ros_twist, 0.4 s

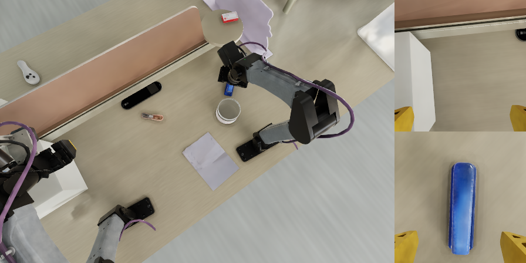R 301 -338 86, 33 -27 -90, -66 -75 -1, 68. L 267 341 260, 56 0 -83, 0 -100 0, 78. Camera 2 3 800, 22 -12 -97, -47 -88 1

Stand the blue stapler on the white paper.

right_twist: {linear: {x: 0.000, y: -0.001, z: 0.001}, angular: {x: 0.01, y: -0.02, z: 0.00}}
right_gripper: {position: 0.068}
left_twist: {linear: {x: 0.000, y: 0.000, z: 0.000}, angular: {x: 0.00, y: 0.00, z: 0.00}}
left_gripper: {position: 0.079}
